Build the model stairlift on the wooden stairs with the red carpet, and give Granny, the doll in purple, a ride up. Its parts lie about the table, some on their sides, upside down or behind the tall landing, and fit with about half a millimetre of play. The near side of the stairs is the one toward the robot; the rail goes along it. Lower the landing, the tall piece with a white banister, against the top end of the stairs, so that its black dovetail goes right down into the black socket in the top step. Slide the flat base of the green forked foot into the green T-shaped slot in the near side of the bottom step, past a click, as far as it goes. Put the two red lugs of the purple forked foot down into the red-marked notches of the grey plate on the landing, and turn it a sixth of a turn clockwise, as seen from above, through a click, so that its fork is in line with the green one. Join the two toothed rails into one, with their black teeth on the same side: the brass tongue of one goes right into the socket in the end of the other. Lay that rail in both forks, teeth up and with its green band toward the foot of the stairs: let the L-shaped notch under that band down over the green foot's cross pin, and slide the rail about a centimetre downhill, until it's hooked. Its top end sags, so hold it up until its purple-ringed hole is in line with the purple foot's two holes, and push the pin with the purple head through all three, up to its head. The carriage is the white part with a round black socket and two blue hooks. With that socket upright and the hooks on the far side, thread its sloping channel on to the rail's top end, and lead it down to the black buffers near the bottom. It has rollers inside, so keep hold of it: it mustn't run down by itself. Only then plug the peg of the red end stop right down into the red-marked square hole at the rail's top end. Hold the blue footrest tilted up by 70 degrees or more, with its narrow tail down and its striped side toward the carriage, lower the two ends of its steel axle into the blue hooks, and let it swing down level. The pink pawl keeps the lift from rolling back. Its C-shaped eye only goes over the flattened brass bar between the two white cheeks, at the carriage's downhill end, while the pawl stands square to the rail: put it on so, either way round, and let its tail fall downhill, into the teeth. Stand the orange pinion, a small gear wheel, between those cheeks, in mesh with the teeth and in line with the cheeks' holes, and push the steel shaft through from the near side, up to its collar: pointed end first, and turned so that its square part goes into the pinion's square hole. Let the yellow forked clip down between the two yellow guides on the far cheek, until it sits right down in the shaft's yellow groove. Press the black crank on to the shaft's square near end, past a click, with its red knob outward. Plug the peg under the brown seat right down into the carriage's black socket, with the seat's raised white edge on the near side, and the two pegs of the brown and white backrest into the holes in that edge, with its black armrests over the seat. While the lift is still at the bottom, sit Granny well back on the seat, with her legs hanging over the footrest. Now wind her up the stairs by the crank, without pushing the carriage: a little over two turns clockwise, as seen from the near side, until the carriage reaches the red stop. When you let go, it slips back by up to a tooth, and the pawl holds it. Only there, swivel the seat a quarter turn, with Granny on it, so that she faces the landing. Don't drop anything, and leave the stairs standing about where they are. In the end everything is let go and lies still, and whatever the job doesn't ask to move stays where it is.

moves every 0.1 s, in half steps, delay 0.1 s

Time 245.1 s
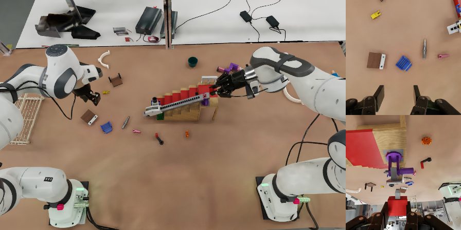C564 R540731397419559496501495400030e623632300 L401733384500600500594500466051e371633271

R425490520507498516490
R436490520506500513490
R450498521506500513490
R463504519505500510490
R470508519505500510490
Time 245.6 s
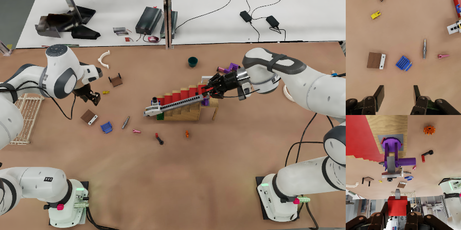C564 R533732397417556496502496400030e621632304 L401733384500600500594500466051e371633271

R472508518505500510490
R472500518505500510490
R477500519505500508490
R480498518505502508490
R481498519505502508490
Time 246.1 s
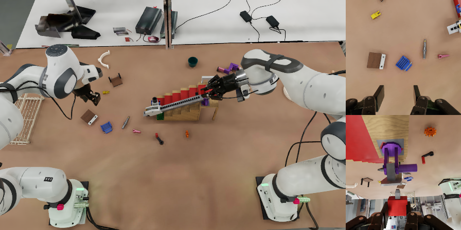C564 R533735397417555495503496400030e621633306 L401733384500600500594500466051e371633271

R481496519506502509490
R482494517506502509490
R481490516505502508490
R482490515505500508490
R482488515505500508490
